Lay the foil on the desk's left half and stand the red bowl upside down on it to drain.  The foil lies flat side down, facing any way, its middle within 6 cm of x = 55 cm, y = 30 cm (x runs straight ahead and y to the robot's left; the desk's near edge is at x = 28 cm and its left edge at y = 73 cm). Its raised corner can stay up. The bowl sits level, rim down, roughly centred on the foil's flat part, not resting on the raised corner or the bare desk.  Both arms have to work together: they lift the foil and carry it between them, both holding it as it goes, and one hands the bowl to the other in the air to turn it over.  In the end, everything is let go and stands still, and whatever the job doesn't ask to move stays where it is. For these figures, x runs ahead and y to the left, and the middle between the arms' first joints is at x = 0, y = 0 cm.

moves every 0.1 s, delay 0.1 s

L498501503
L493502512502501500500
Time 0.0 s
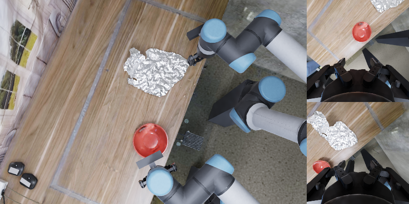C581 R551806338505600498587497548085 L505802224500600500589500546085

L486505525504502501500
L479509539507504501500
L474513550508505501500
L469516561510507501500
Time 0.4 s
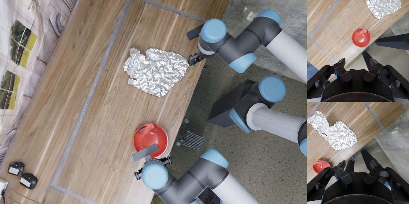C581 R551806338505600498587497548085 L499804233499600506590499544085

L467520569511508502500
L465524576512509502500
L466529580513510502500
L467533583514510502500
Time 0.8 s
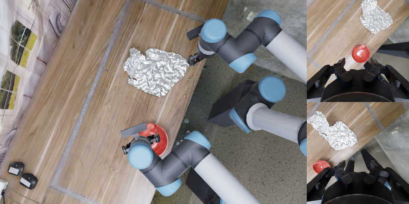C581 R551806338505600498587497548085 L487811259497598520594496534085

L471537583515511503500
L475539581515511503500
L479542578514512504500
L484544573514512503500
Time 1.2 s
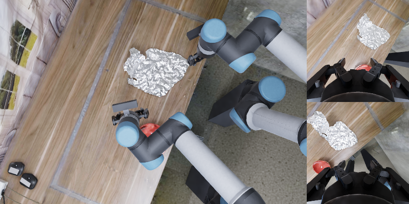C581 R551806338505600498587497548085 L476824289497592539598495520085

L489545567513512504500
L494544560513511503500
L497542552512510504500
L500539544511509503500
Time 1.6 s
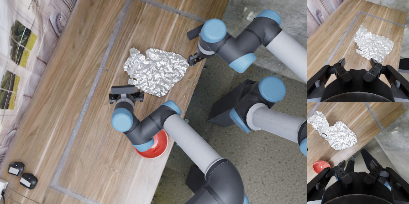C581 R551806338505600498587497548085 L471840312499584554600497505085

L503534535509508503500
L504529527507507502500
L504522519505506501500
L503515512503504501500
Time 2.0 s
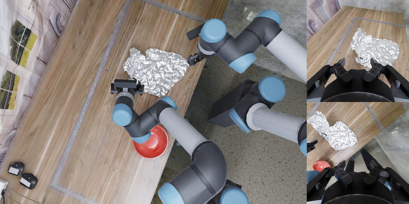C581 R551806338505600498587497548085 L472851325502577564600501496085

L503507505
L502504501
L502503499
L502503499
